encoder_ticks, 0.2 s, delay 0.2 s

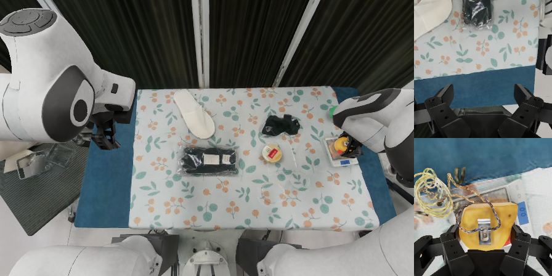R joints -15 24 -14 -134 14 155 10, 438 -510 38, -1 1 -100, -99 10 1, 64. L joints 1 -41 0 -152 0 112 46, 332 257 327, 0 0 -100, -100 1 0, 85. Camera 93 13 857, 39 2 -92, 5 -100 0
1876,2318,1889,524,2212,3816,2161,64,2057,1585,2047,314,2052,3320,2571,85

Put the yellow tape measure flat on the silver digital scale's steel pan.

1874,2318,1891,525,2210,3817,2163,85,2057,1585,2047,314,2052,3320,2571,85
